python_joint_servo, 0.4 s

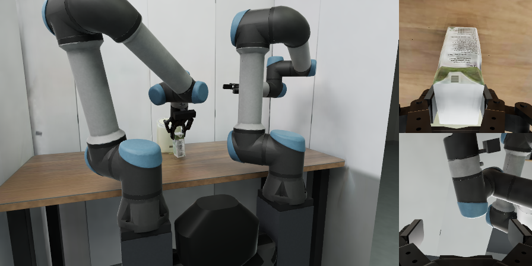R joints -226 -89 106 -16 -51 -13, 340 -186 317, -8 100 3, -98 -7 -21, 85. L joints -235 -102 134 -139 -73 123, 404 37 108, 40 -4 -92, -7 99 -8, 40. Camera -734 327 330, 93 -32 -18, -33 -94 0
right.servo_j([-3.943, -1.545, 1.856, -0.271, -0.887, -0.233])
right.gripper.move(0.085)
left.servo_j([-4.097, -1.776, 2.346, -2.424, -1.265, 2.141])
left.gripper.move(0.040)

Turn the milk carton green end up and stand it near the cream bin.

left.servo_j([-4.125, -1.759, 2.342, -2.405, -1.210, 2.209])
left.gripper.move(0.039)
